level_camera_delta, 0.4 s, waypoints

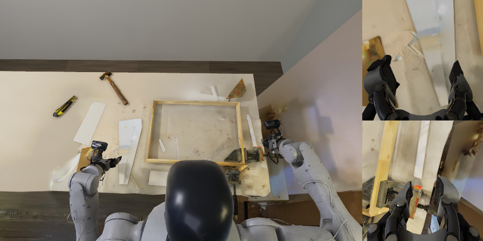R 436 1058 403, -17 82 54, 98 6 21, 37. L -374 1062 319, 13 73 67, 99 -3 -16, 88. Camera 1161, -1 90 44, 100 1 0

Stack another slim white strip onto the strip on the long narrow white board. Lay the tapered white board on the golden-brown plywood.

R472565586459514487498 L555580462454483508499
